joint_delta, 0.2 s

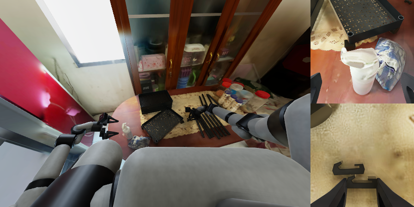R joints -28 30 -33 -51 -19 -4 -59, 533 -260 16, 5 34 -94, 99 -14 0, 32. L joints 43 55 42 -114 29 -7 -85, 351 317 173, 26 -83 -50, -95 -30 0, 89. Torso joints 678. Base. Camera 65 60 691, 70 1 -72, 1 -100 0

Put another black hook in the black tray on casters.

R500507496493506503502487 B500500500
